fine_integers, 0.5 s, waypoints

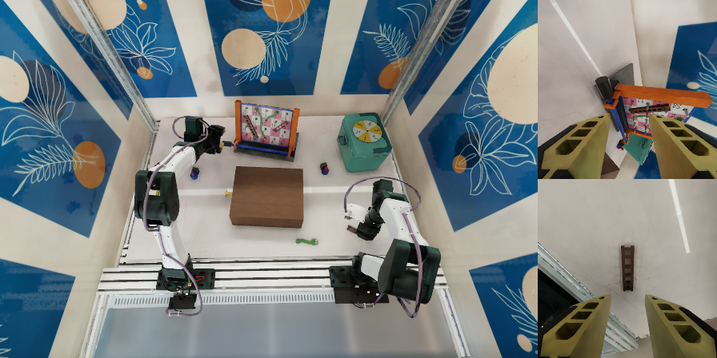R 157 -347 55, -1 -1 -100, 86 -51 0, 40. L 530 195 146, 69 -40 -60, 56 -23 80, 47. Camera -146 7 973, 50 0 -87, -2 -100 -1
15709,-34708,5528,27256,15575,-186,4018,53012,19502,14550,19139,12201,5283,4709

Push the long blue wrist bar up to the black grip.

15744,-34687,5548,27178,15744,-133,4009,53023,20102,10950,19076,13256,3722,4840
